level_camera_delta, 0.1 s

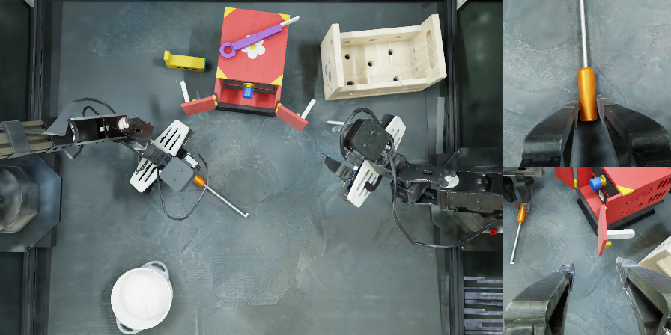R 145 766 90, -65 64 40, 52 1 85, 39. L -115 934 51, 48 81 -35, -60 1 -80, 17. Camera 952, 2 100 7, 100 -2 0

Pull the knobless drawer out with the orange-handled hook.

R500500500500500500501 L500475500499496502483
